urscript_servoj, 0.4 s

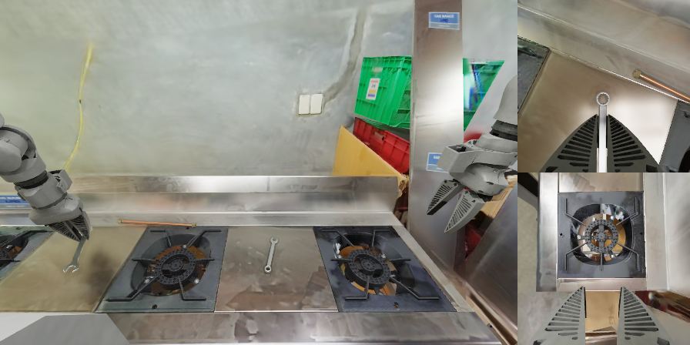R joints 66 -75 -164 -88 22 -1 76, 205 -471 158, 0 14 -99, 100 0 0, 59. L joints -45 73 153 -73 -131 55 21, 241 575 54, 19 7 -98, 38 -93 0, 13. Base. Camera -222 23 553, 86 0 -50, 0 -100 0
servoj([1.1579, -1.3090, -2.8572, -1.5422, 0.3851, -0.0156, 1.3337]) # right
rq_move(129) # right
servoj([-0.7803, 1.2730, 2.6785, -1.2703, -2.2861, 0.9666, 0.3628]) # left
rq_move(227) # left
set_base([0.000, 0.000, 0.0000])

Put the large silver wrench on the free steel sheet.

rq_move(128) # right
servoj([-0.7277, 1.2634, 2.6770, -1.2655, -2.2759, 0.9241, 0.3304]) # left
rq_move(255) # left
